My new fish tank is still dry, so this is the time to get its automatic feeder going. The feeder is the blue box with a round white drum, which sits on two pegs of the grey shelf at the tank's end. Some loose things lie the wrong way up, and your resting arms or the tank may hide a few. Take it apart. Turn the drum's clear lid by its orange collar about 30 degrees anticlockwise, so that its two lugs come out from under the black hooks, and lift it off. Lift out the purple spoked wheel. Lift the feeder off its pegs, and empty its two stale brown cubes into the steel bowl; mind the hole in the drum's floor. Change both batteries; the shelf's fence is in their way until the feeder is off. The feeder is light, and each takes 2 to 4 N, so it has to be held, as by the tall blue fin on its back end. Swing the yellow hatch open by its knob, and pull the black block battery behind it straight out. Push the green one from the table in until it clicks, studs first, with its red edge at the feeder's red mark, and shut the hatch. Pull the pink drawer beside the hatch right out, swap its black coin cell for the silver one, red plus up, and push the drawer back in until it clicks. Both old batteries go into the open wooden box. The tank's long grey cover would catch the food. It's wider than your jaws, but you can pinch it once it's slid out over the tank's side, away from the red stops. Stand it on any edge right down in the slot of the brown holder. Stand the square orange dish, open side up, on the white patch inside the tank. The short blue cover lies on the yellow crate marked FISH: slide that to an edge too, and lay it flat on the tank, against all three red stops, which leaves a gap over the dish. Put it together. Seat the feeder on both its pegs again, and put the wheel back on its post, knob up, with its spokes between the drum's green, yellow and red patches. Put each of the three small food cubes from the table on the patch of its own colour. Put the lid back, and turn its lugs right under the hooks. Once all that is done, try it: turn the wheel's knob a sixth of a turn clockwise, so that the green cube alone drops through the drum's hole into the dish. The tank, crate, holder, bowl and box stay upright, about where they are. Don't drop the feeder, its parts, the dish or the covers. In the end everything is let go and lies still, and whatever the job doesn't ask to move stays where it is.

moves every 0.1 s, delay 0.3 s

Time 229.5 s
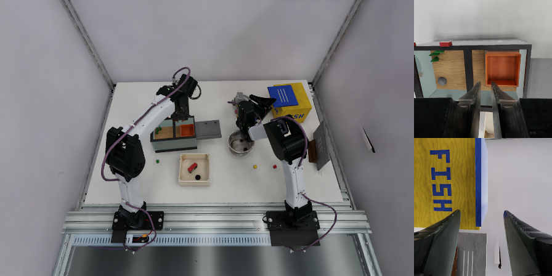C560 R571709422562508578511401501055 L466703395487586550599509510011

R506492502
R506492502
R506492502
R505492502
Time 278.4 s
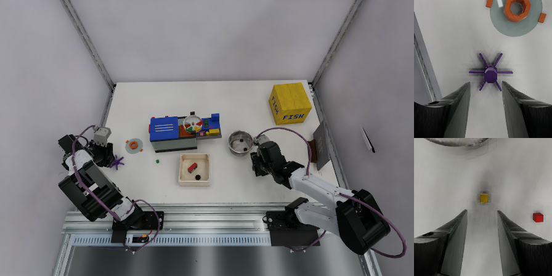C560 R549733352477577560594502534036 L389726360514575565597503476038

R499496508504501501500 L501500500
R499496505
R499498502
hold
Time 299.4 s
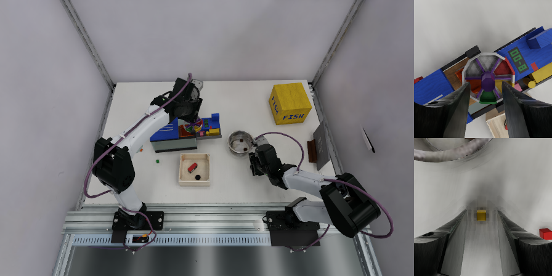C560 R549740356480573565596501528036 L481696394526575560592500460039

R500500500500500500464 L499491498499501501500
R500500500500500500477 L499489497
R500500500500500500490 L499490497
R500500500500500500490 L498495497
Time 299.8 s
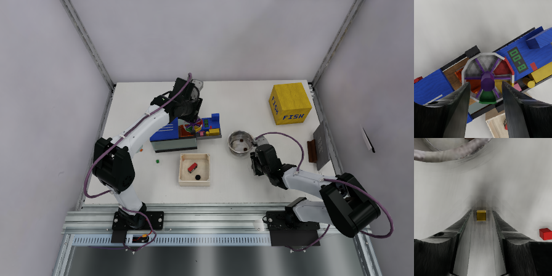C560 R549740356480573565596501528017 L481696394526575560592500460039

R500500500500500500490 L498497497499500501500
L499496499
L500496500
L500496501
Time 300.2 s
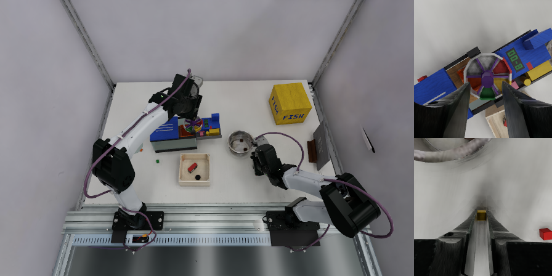C560 R549740356480573565596501528011 L481692394527575560592500460039

hold
L499505499
L499507499
L499506499
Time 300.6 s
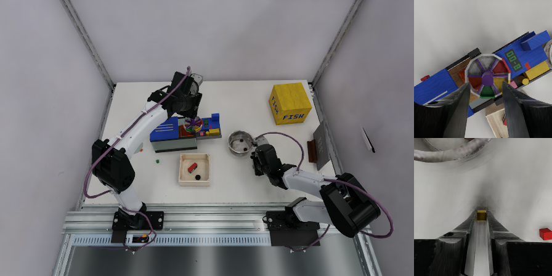C560 R549740356480573565596501528011 L481689394527574561592500460039

L499506499
L499506500
L499506500
L500505500
L500505500
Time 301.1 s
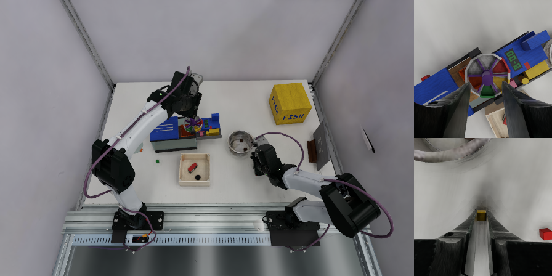C560 R549740356480573565596501528011 L481689394527575561592500460039

L500505500
L499505500
L500505500
L500504500
L500503500
L499502500
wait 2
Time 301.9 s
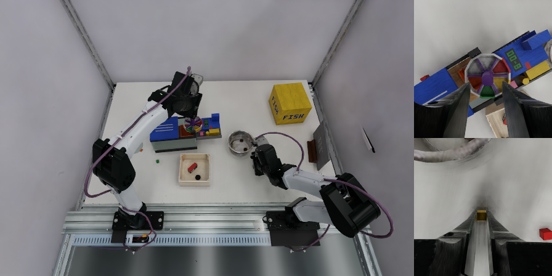C560 R549740356480573565596501528011 L481690394527575560592500460039

R503495496498500498490 L490499490499496501500
R505490491495500497490 L480497481497492502500
R505478490494499497490 L463492467497485501500
R503466492495499497490 L450480457500478499500
R494448498496497498490 L441484454507473497500
R488439499495494497490 L435494458512469496500
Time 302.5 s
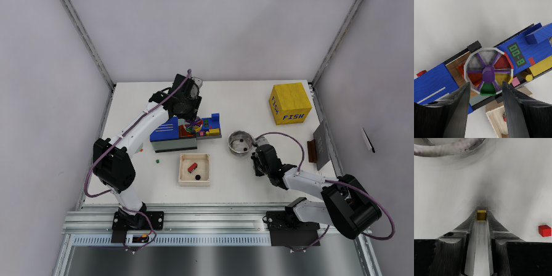C560 R550739355481575564596501528011 L479694391524579557592500462039

R481430502495492497490 L437519467515468496500
R478426503496491497490 L444533478518468496500
R468431507496488498490 L452543488521470495500
R460439511496486497490 L457545494523471494500
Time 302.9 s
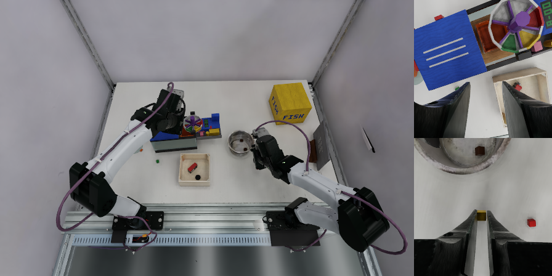C560 R546722358479573565595501530011 L462695374510578561598501482039

R446457517495484497490 L463541500524474494495
R437469522496482497490 L469538503523477494495
R431484524496481497490 L480526511519484495495
R429493526497480497490 L489518515515489496500
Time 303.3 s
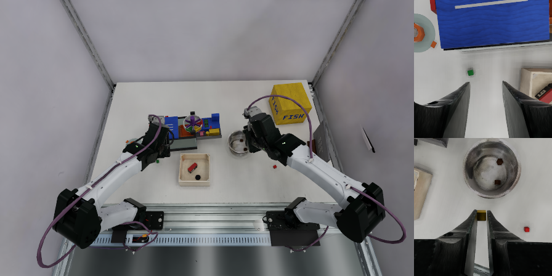C560 R531696366470571564592502540011 L444719361491572568599503510038

R428496526498479498490 L496504520513493496500
R427496526498478498490 L498502519510495497500
R433494525499478499490 L497500514507496498500
R439493523500479500490 L496499511505496499500
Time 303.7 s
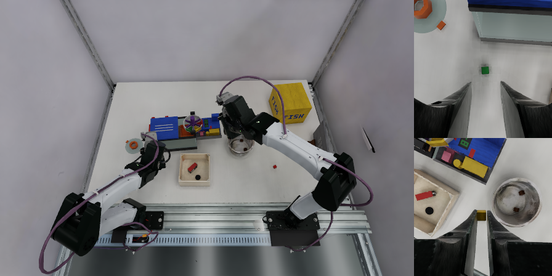C560 R511693374463573558585501553011 L439730359484568572598501520034

R457500516500483500490 L497497509505497499500
R471507511501488500490 L498496507504497499500
R485511503500491499490 L498495506504497500500
R491510502500494499490 L498495506504498500500
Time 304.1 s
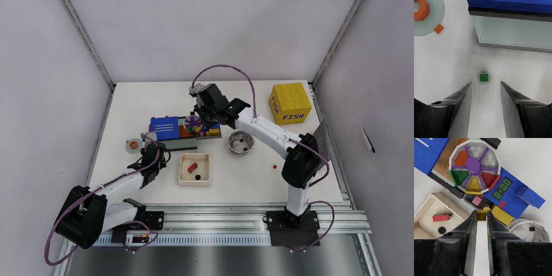C560 R489693385454572551575501566011 L439733361484566573598500522034

R492506501501495500490 L498495506504497500500
R493506500500495501490 L498494506504497500500
R494504500500495501490 L498495505503498500500
R496504499500496500490 L498496504502498500500
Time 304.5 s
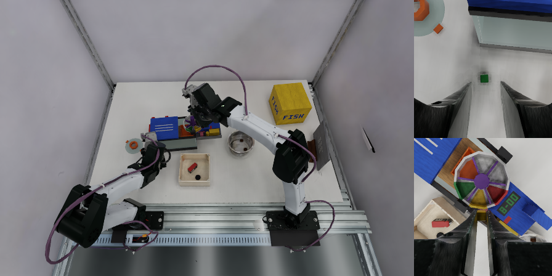C560 R485697387453574548572500569011 L439733361484566574598500522034

R496504499500496500490 L499497503
R497504499500496500490 L499498502
R497503498500496500490
R497503498500496500490
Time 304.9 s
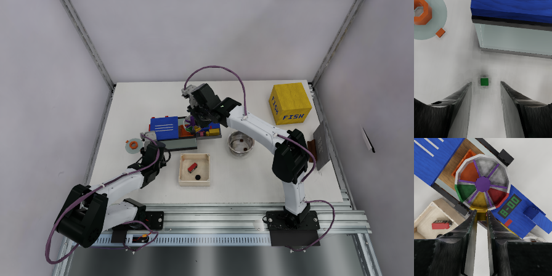C560 R484697387452573549572500570011 L438732362482564575597499523034

R497502499500496500490
R497501499
R498501499
L501499501
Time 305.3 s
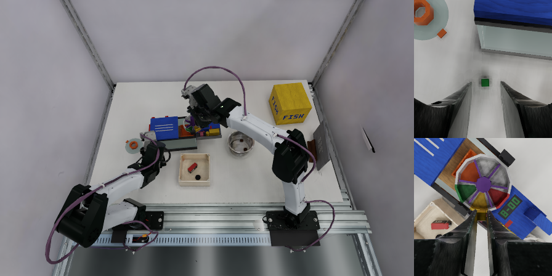C560 R484698387452573548571500571011 L438732363482564575597499524034

L501499501
hold
L501498501
R498503503500502500490 L501498501
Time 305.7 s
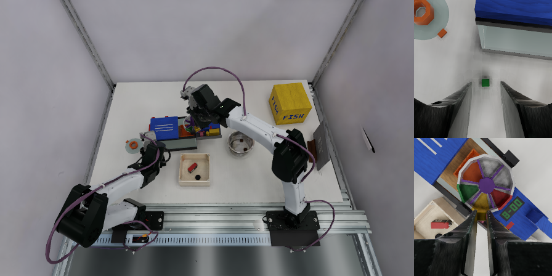C560 R483699386450573547569500573011 L438732363482564575597499524034

R496506505 L501498501
R495507505501503500490 L501498501
R495507505
R495503504
R496503505
R498507504501503500490
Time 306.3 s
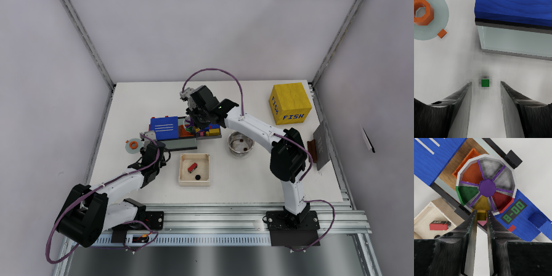C560 R483701387451574546568500573011 L438732363482564575597499524034

R500510504500503499490
R501509503499503498490
R502506502500503499490
R502503502
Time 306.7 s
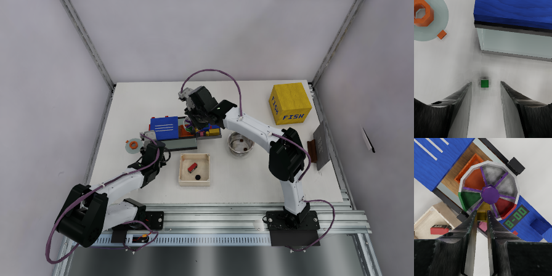C560 R481702388450573546568500573011 L438732363482563575597499524034

R502499502
R502498502
R502499501
R502499501
